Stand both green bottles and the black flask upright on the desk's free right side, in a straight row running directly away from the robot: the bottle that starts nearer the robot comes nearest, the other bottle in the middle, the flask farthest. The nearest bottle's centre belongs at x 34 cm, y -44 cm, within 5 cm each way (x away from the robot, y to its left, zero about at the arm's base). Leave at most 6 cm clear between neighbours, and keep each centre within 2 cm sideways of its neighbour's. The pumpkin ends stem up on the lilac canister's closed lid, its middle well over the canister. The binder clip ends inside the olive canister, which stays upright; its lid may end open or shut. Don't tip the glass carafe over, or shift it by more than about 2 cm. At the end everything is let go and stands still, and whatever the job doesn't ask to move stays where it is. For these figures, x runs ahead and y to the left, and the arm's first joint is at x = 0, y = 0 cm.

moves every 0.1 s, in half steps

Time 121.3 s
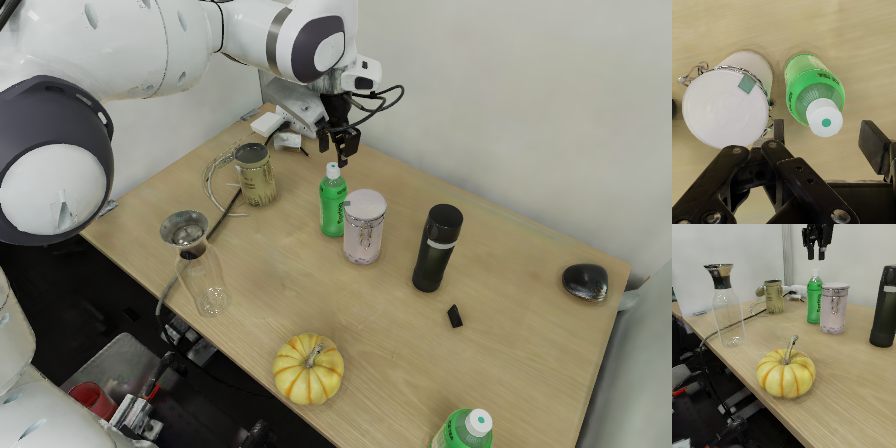C549 R502635417501600501438500579058e434547317

R502518519
R503516515
R501514513
R501508506
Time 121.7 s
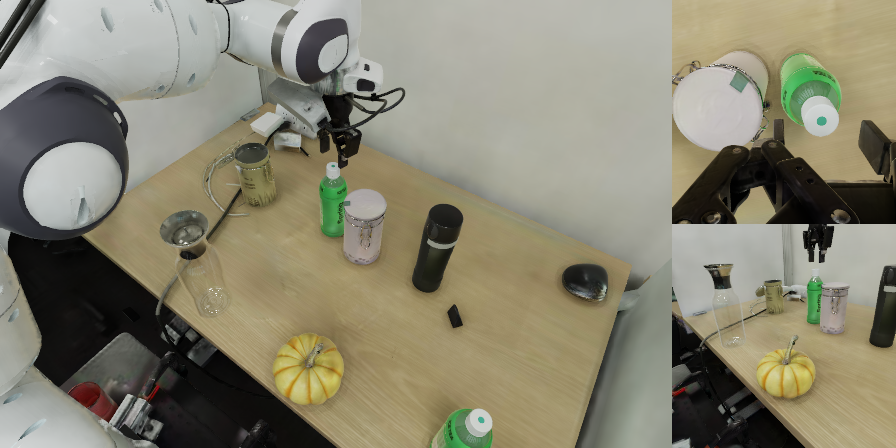C549 R502637419499600500438499579058e436549319

hold
R498496498
R499494496
R499494496
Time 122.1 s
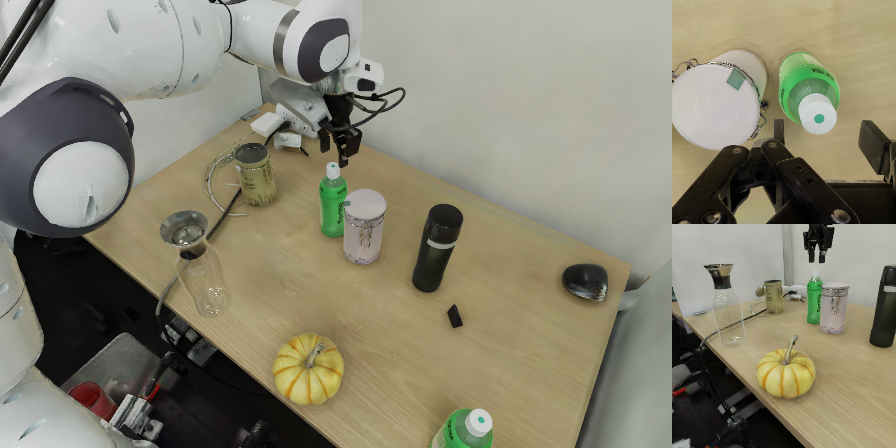C549 R502637420499600500438500579058e436550320

R497496493
R497498493
R497498493
R497498493
R497498493
R497498495
R497500495
R497500495
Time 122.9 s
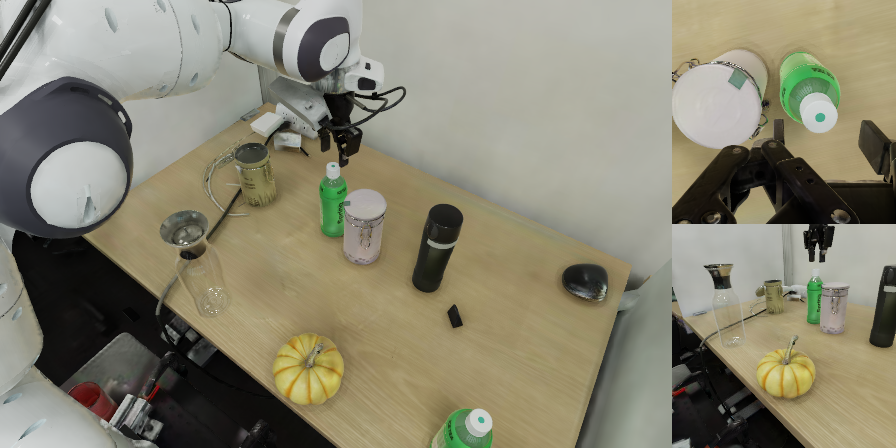C549 R502637419499600500438500579058e436550320

R497502497
hold
hold
hold
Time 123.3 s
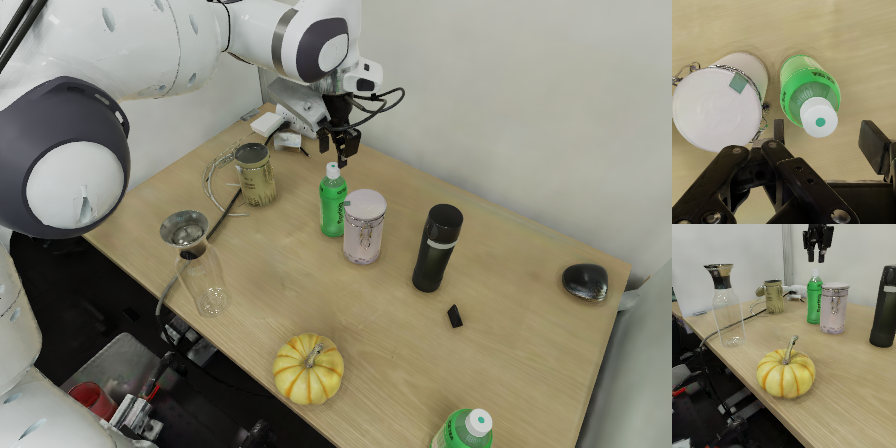C549 R502637419499600500438500579058e436549320

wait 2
R502518502
R501536504
R501550506
R502558509
R504554511
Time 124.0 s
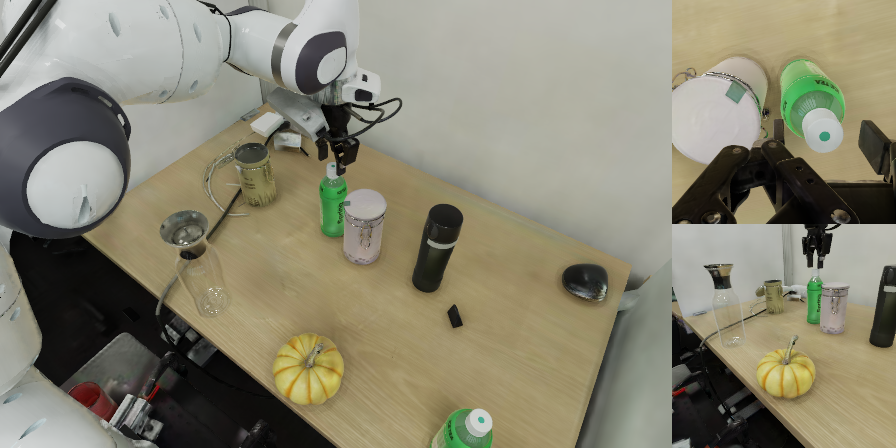C549 R501642418499600499438500579058e436549320

R505548513
R507534514
R509524514
R509516514
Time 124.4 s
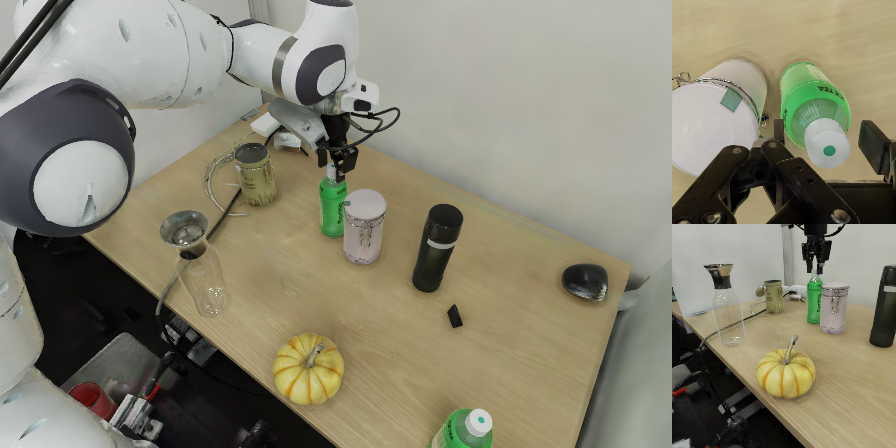C549 R501646418499600499438500579058e436550321

R509512514
R509512514
R509512514
R508510512500498498460
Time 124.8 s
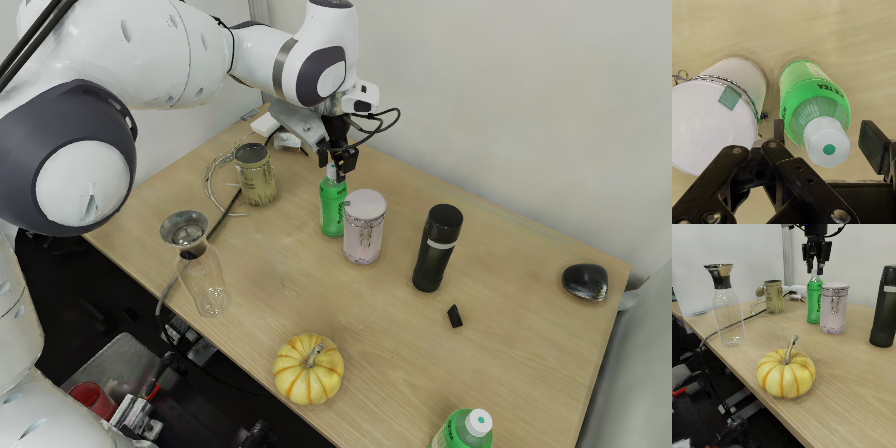C549 R501647419499600500438500579058e436550321

R506508512500498500460
R504502509500500500460
R505498507500500500460
R503496505500500500471
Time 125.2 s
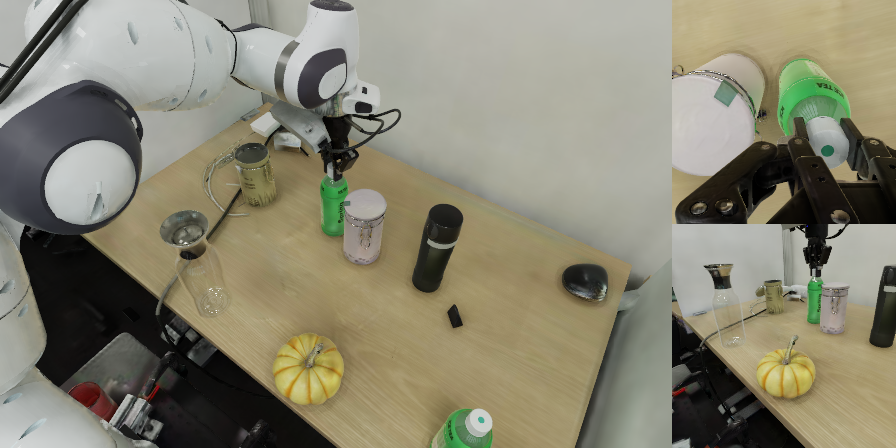C549 R502648419499600500438500578029e437551322

R502498502500500500471
R500498500500500500471
hold
R498498498
R498498498
R498498498
R497482497
R495468495
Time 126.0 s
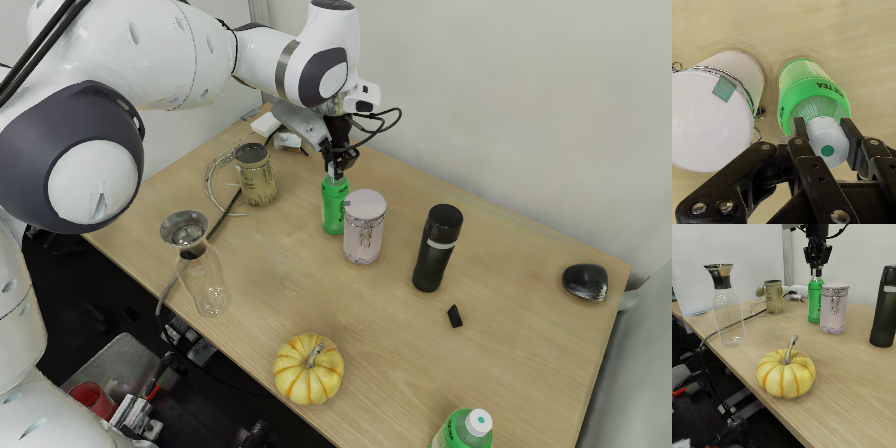C549 R502647420500600500438499578029e437551322

R476448480
R457432466
R433416436
R416406407
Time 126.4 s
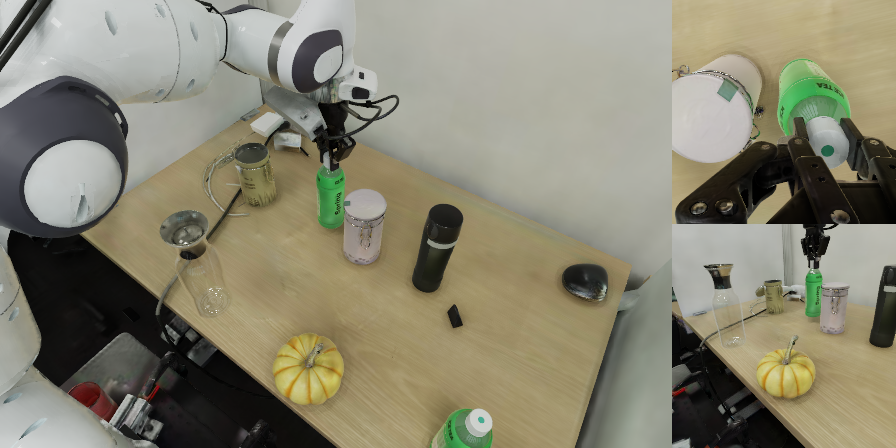C549 R499639419499600501437499578029e434548318

R422414374
R434424350
R469446327
R504464312497504495490
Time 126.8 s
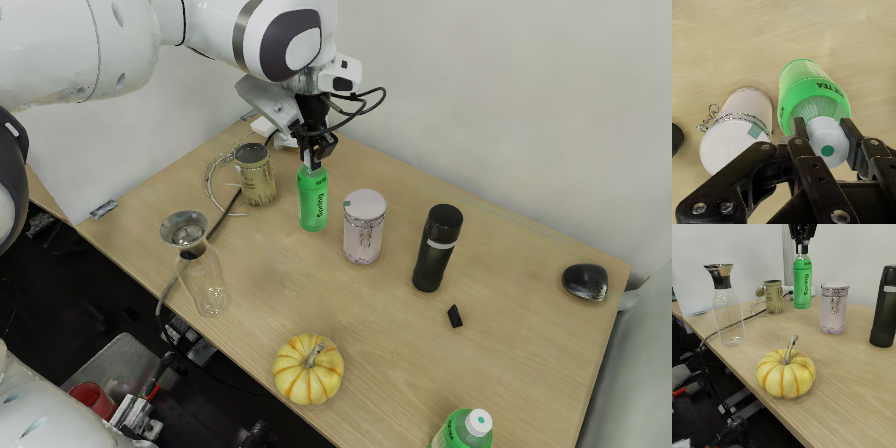C549 R491627403497600502438497578029e426540302

R540484304495502495490
R563498305495500495490
R579508315495498495490
R587512325495498495490
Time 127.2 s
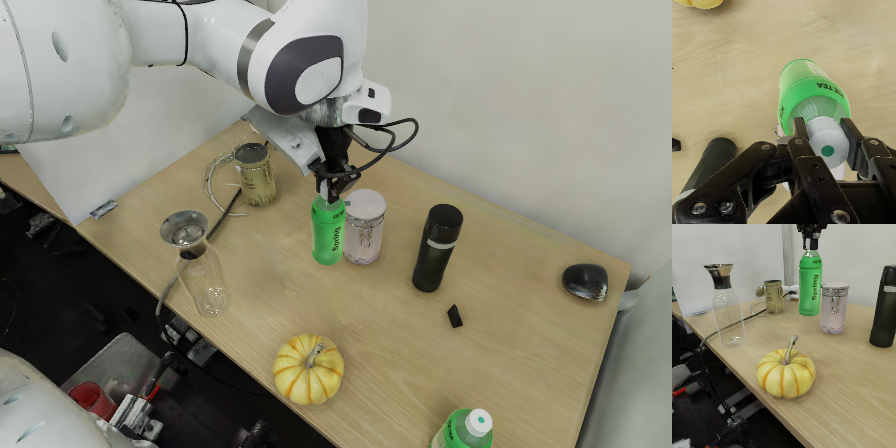C549 R501625377496600502439496579029e422538289

R594516337495498493490
R600518346495498493490
R608524356495498493490
R616528366495498493490
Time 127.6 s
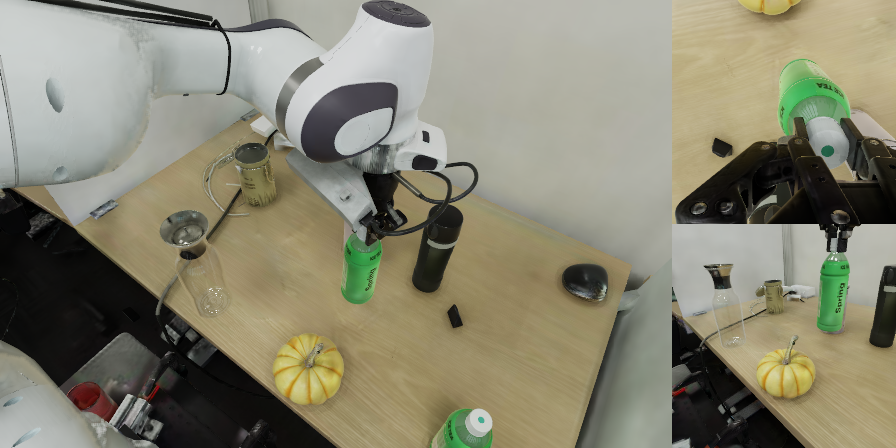C549 R515627358496600502439496579029e422537285

R623536372495498493490
R630542378494498492490
R633544383493498494490
R634544389493498496490
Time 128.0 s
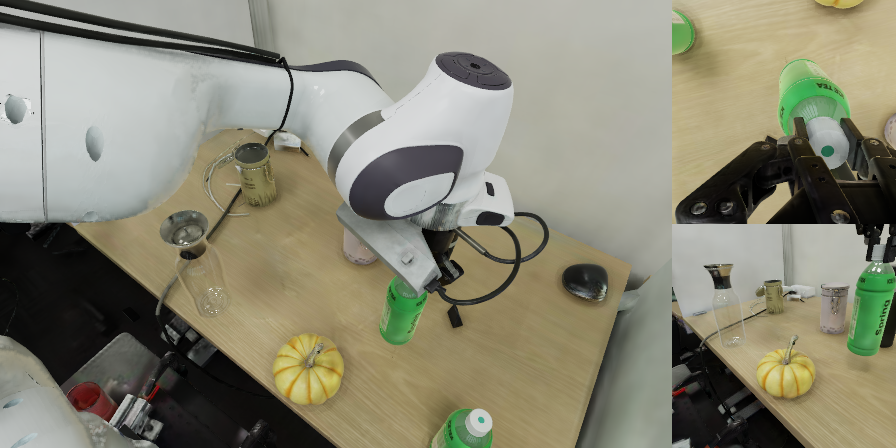C549 R534632337498600502438498578029e428538287

R628542398
R621542409
R611540418
R601538424
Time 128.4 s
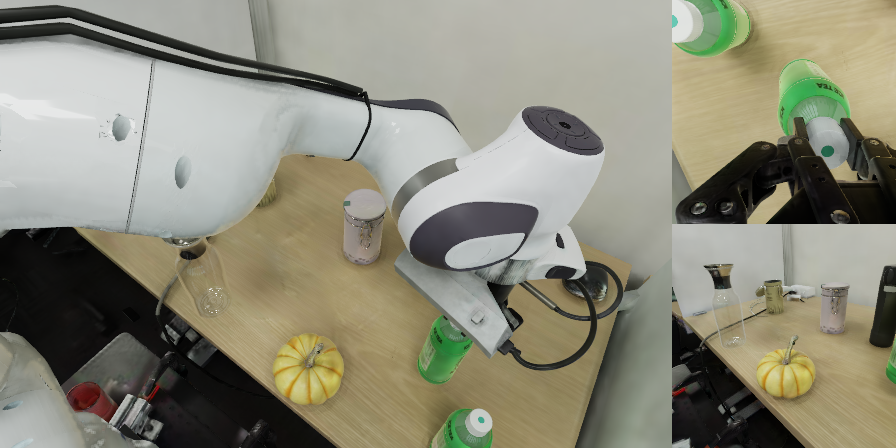C549 R550638322498600500438499578029e438541293

R588534436
R579530442
R566528453
R556526459
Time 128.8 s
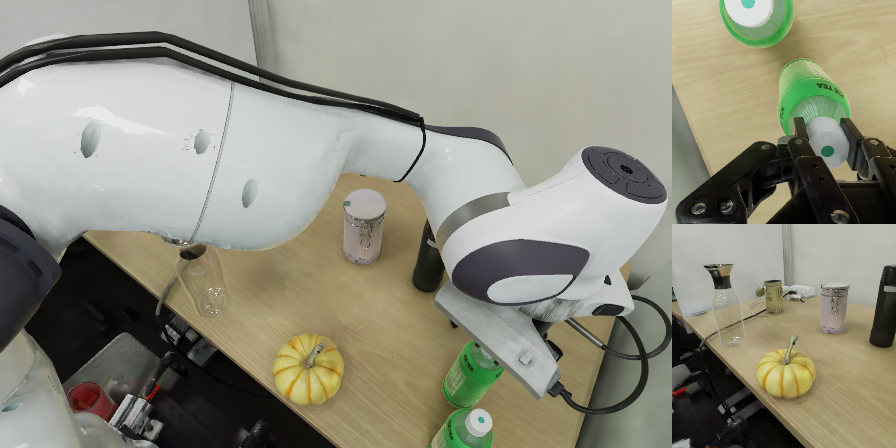C549 R560642314498600500438499578029e446545297

R539526472
R527526481
R517518489
R512512494
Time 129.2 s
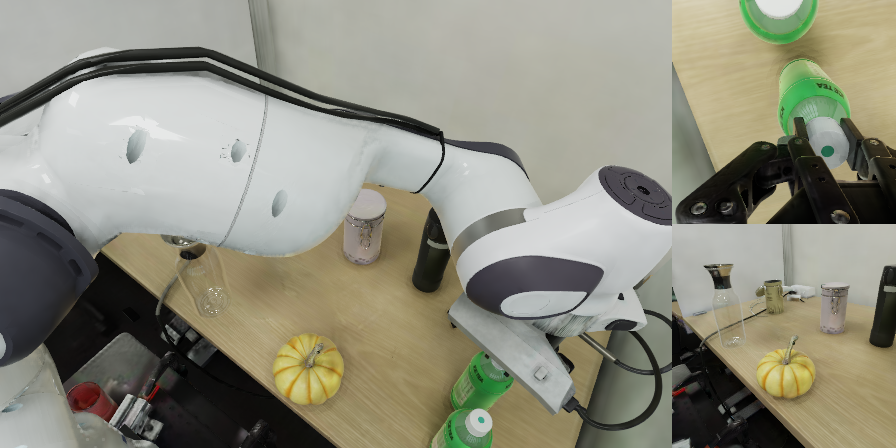C549 R564645311498600499438499578029e449547299

R507504495
R507502495
R507502495
R508502494
R506502493
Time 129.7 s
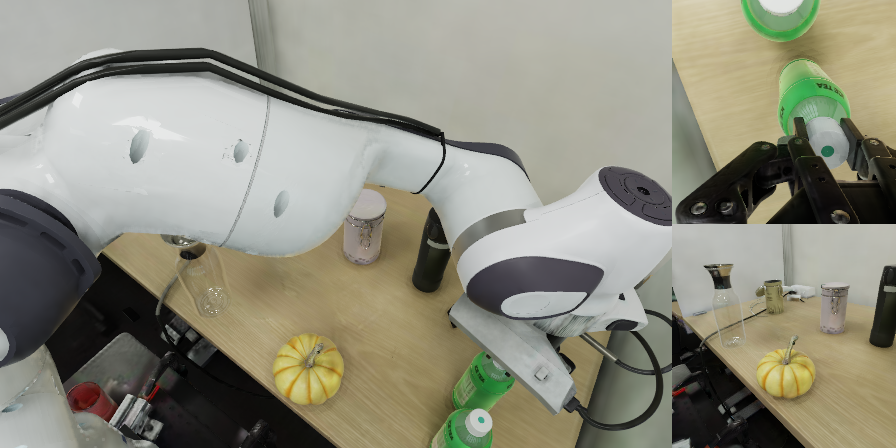C549 R564645311499600499438500578029e450547299

R503504495
R501504496
hold
hold
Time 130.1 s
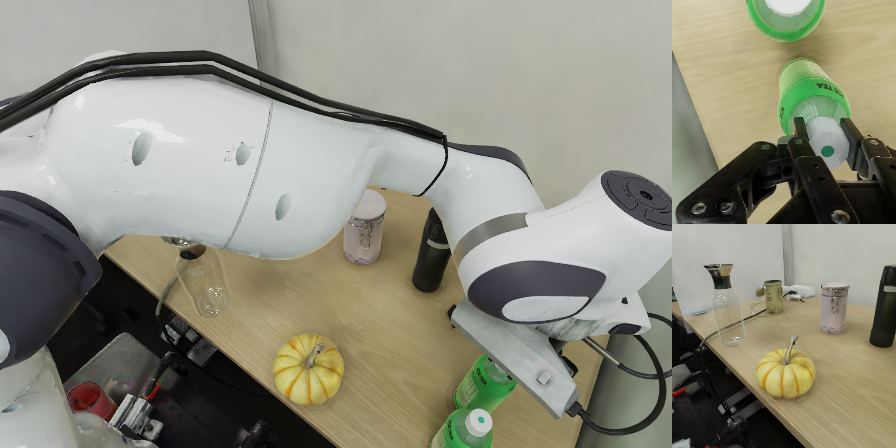C549 R565646311499600499438500578029e450547299

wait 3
R501504504
R503510507
R505514507
R506518508
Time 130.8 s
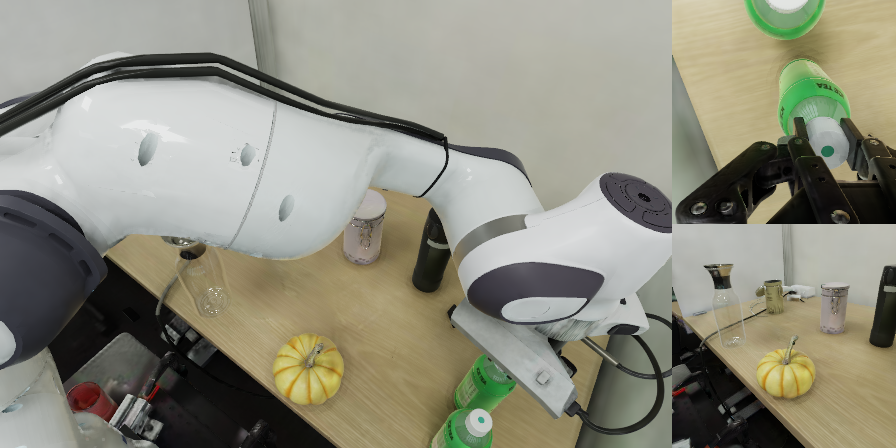C549 R565647311499600500438500578029e450548299

R505514507
R503508505
R502502502500500500529
R502500502500500500529
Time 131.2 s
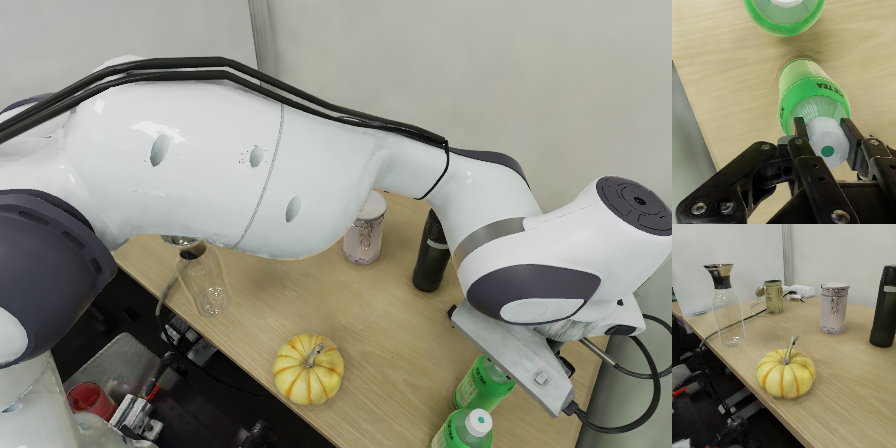C549 R566648312499600500438500578034e451548300

R500500502500500500529
R500500502500500500521
R500500502500500500508
hold
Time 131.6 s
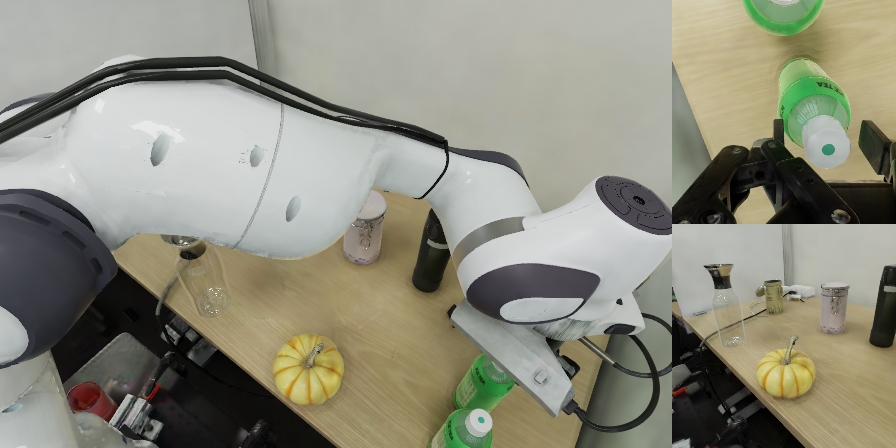C549 R565648312499600500438500578059e451548300

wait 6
R500484500
R500468500
R500440502
R495418503
R485398529
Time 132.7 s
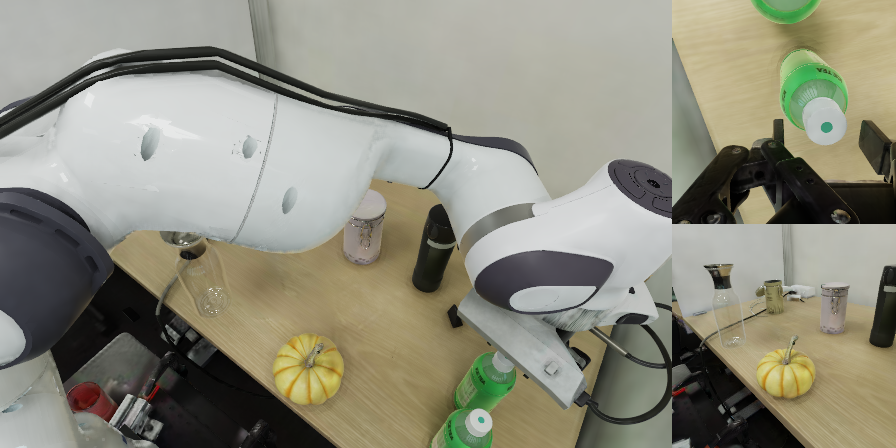C549 R567644313500600500437500578059e451548300

R476386552
R468400587498502502530
R464420615495502503530
R462452621493502503529
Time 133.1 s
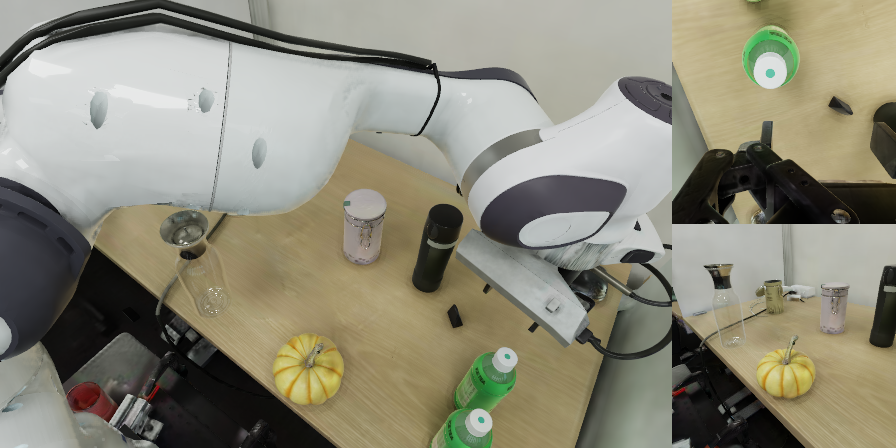C549 R565628328500600504437497578080e448547300

R464476615491502502515
R468498614489502502500
R472510617487504501500
R475516617487504501500
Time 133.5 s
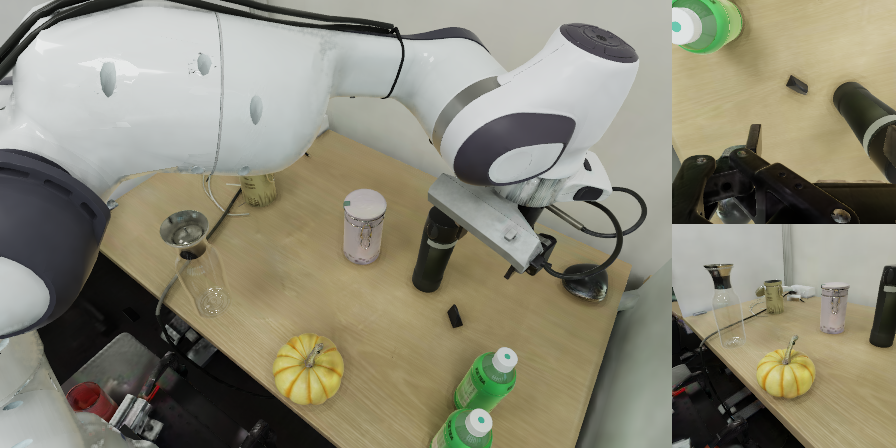C549 R560627348500600505437496577089e447548304

R479520618487504501500
R485518609487502501500
R488518600487502501500
R491514584489504502500
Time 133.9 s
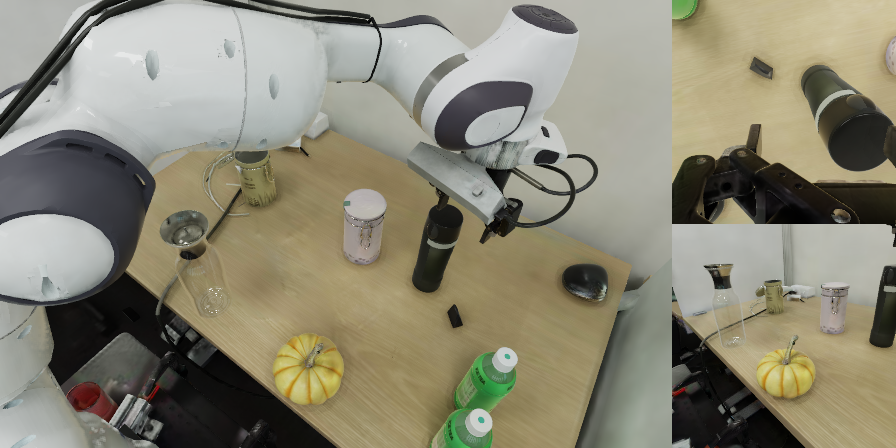C549 R557630365499600504437497577089e449551311

R491512574490504500500
R493512560492504500500
R491510549492504500500
R492510533494504501500
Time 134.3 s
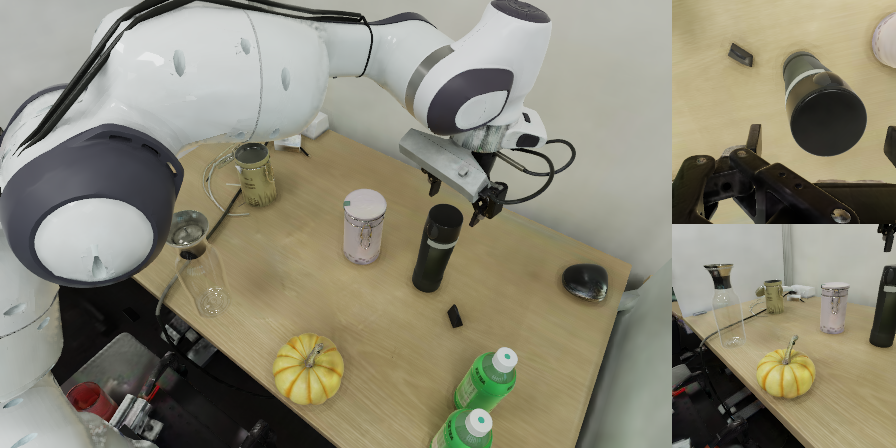C549 R556633377500600503437498577089e451554316

R493508523494504501500
R495504511494504501500
R497500503494504501500
R496496501496504501500
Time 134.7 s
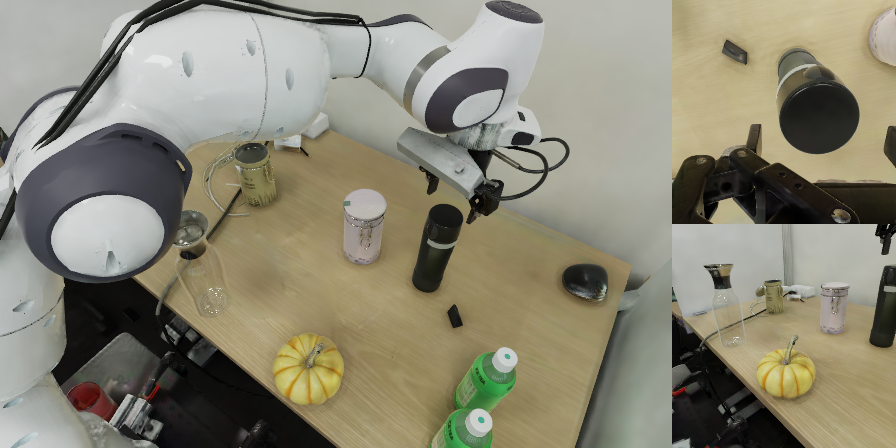C549 R556635379500600502437498577089e452555317

R496496499496504501500
R496496499496504501500
R494496499496504501500
R496496499
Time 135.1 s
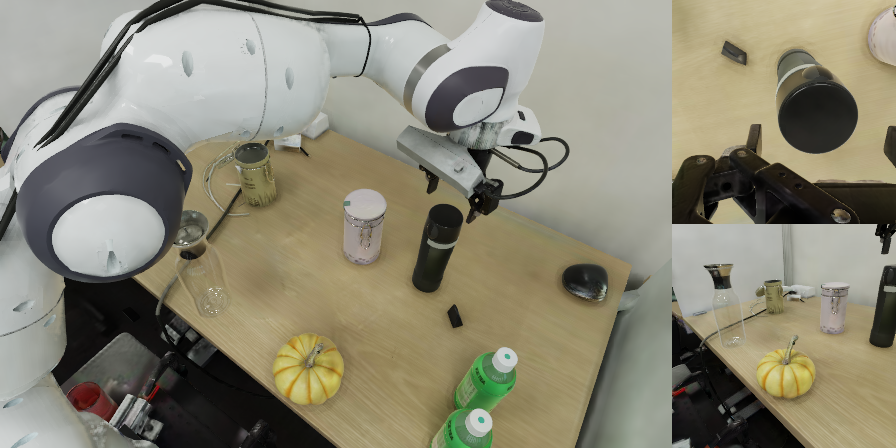C549 R555634379500600502438498578089e452556318

hold
hold
R501502496
R501502494
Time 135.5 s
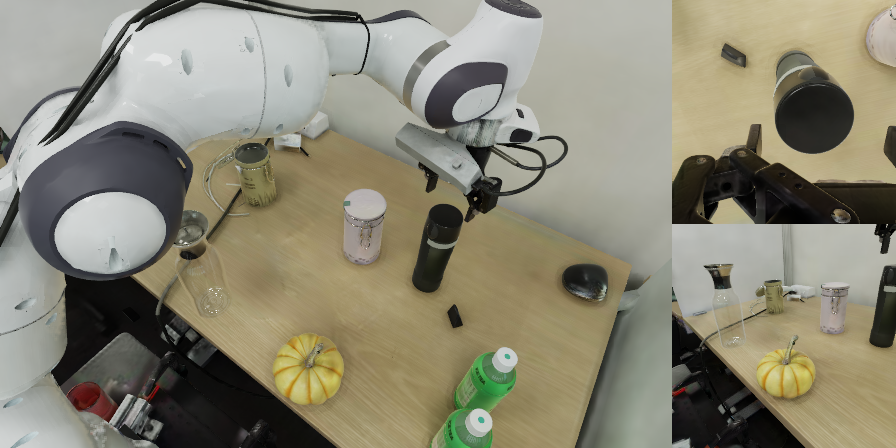C549 R555634380499600501438499579089e452556318

R501502494
R501500496
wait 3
R500518498
R500536498
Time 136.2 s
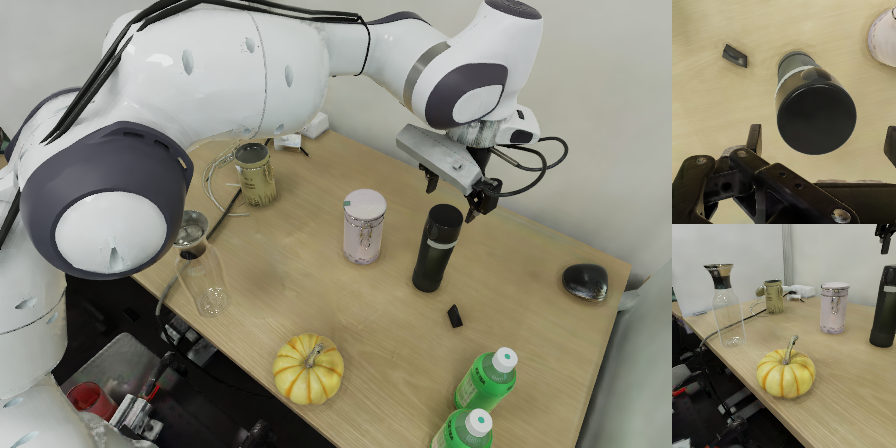C549 R555635379499600500438499579089e452556319

R500560498
R500576498
R500578500
R498572502
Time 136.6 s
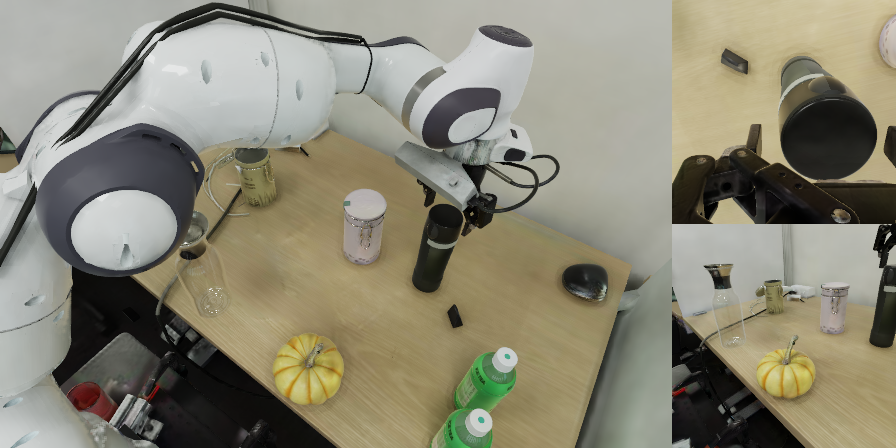C549 R555644379499600499439500579089e453558320

R497554503
R497540503
R497524503
R497516505
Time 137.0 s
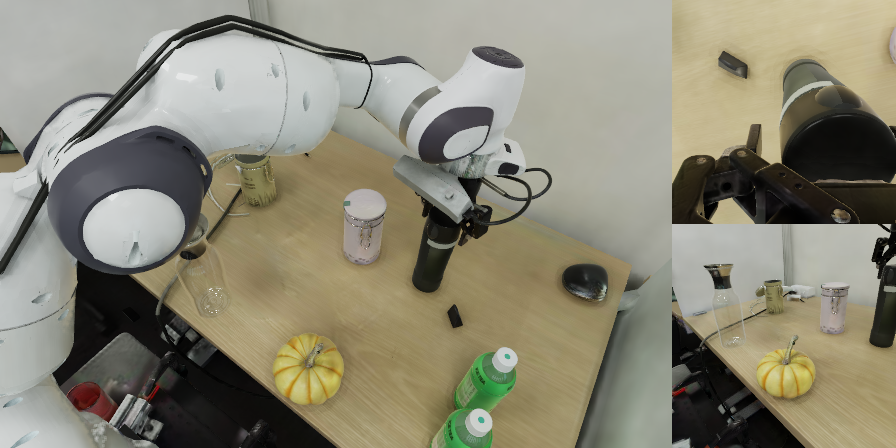C549 R556650378499600498439501579089e453559321

R497510505
R497508505
R497506505
R497506505
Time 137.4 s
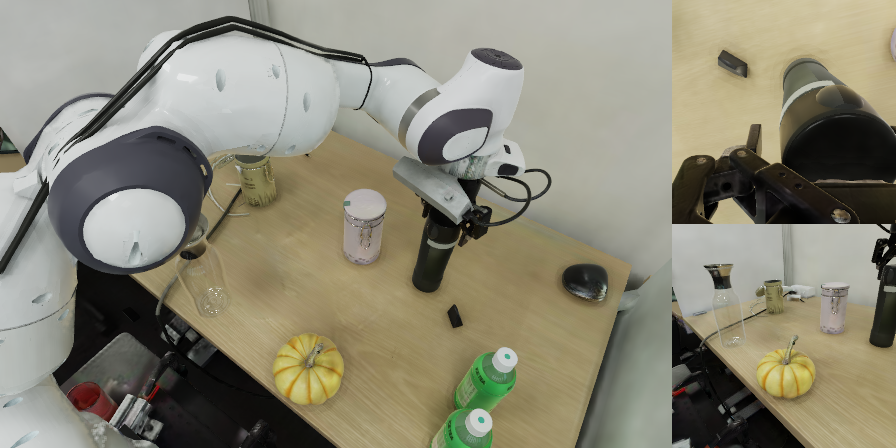C549 R556651379500600498439501579089e453559321

R495506505504498501460
R493502503504498501460
R494498501504498501460
R496494499504498501460
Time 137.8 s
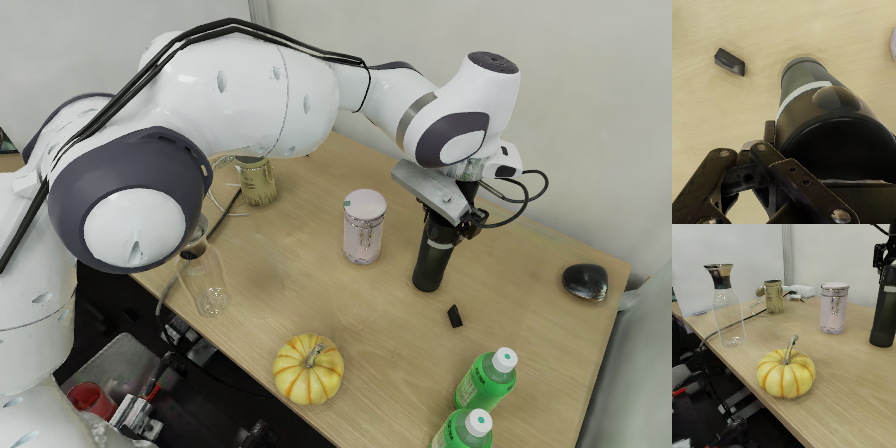C549 R555652379500600499438501578070e453559321

R496494499504500501460
R496494499503500503460
R498494500
R498496502
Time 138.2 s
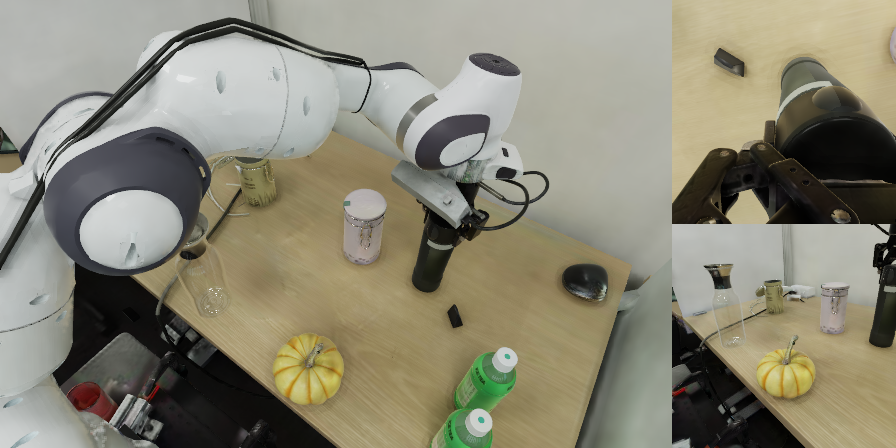C549 R555652379500600500438500578070e453558320

R498496502
R497496503
R497480503
R498466502
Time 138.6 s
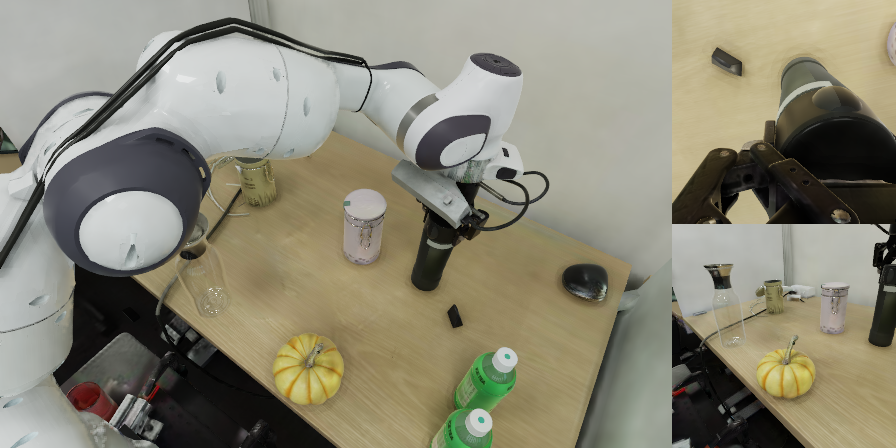C549 R555651379499600501438499578070e453558320

R501436496
R504412493
R517390477
R529376462
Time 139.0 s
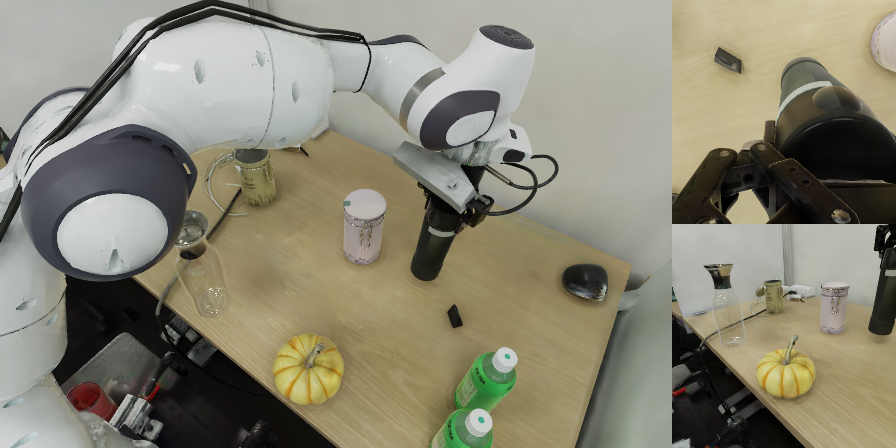C549 R554639379498600502438497578070e452556317

R551384429
R567396402493500496490
R582426375493500496490
R589452360493502496490
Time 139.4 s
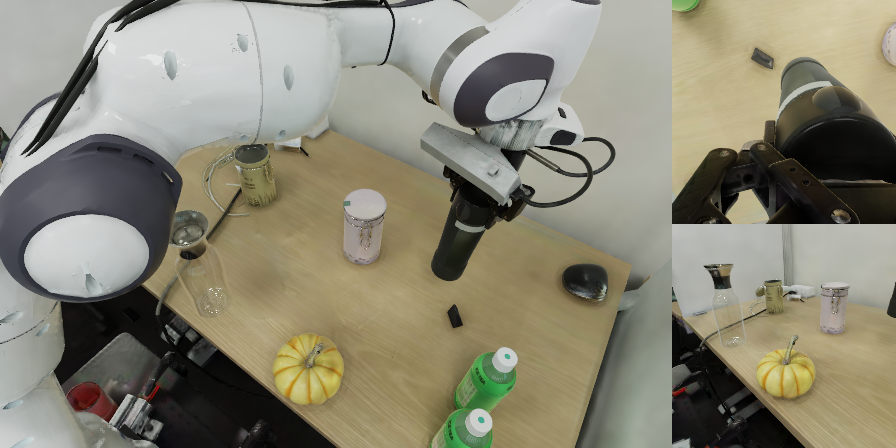C549 R562624365499600503438497578070e454554312

R590488356492502498490
R587514360492502498490
R579544378494500501490
R570566397494500501490
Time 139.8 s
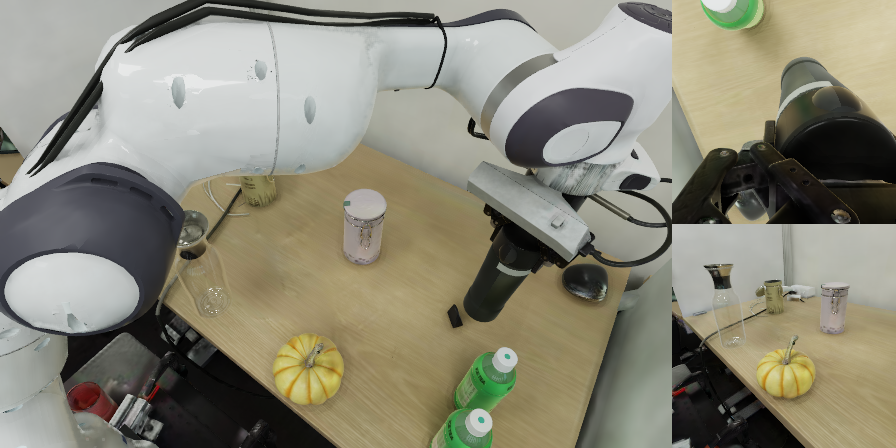C549 R571623345499600502438498578070e457554308

R560586425
R553598446
R540598470
R529592482
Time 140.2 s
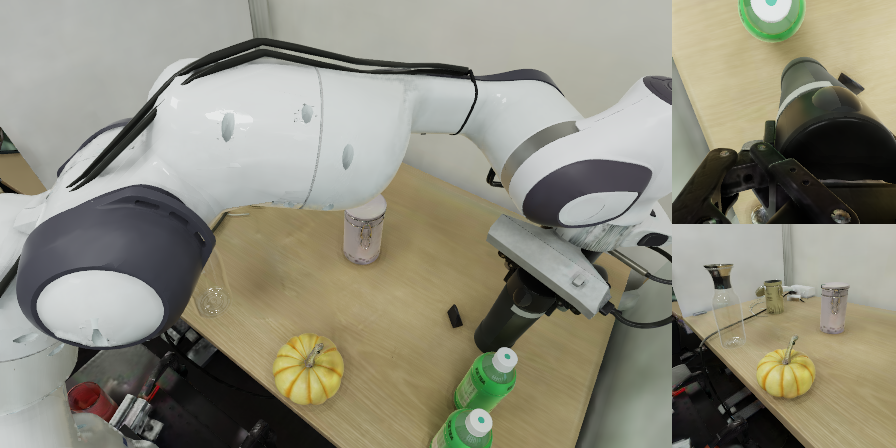C549 R578635334498600501438498578070e462558307

R520578492
R517564496
R515548497
R514536501
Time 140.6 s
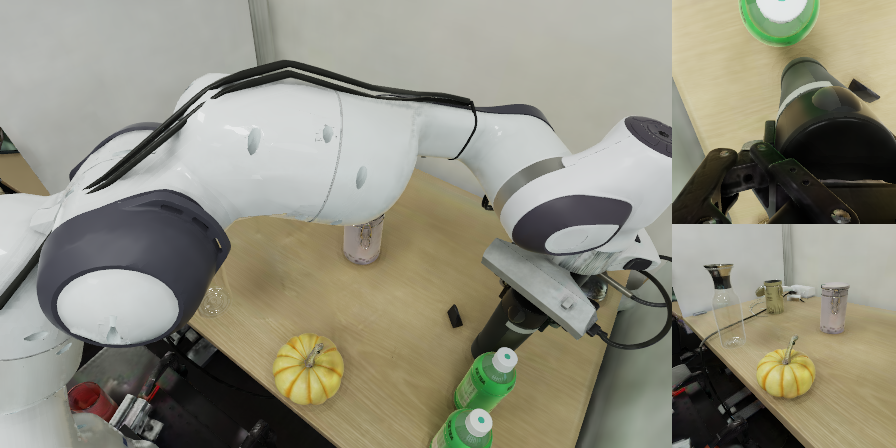C549 R578646332498600501438498578070e464559308

R514524503
R514514503
R514510503
R516508502
R516508502
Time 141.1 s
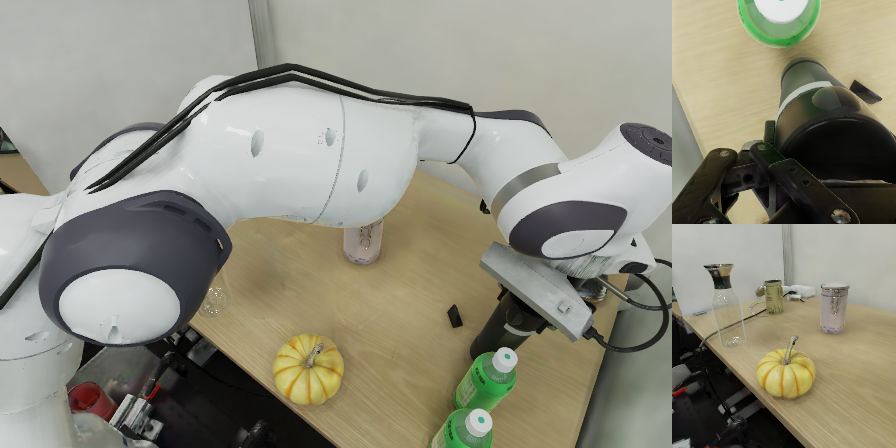C549 R578647332498600501438498578070e464560308

R514508501
R514508503
R510508502
R508504502
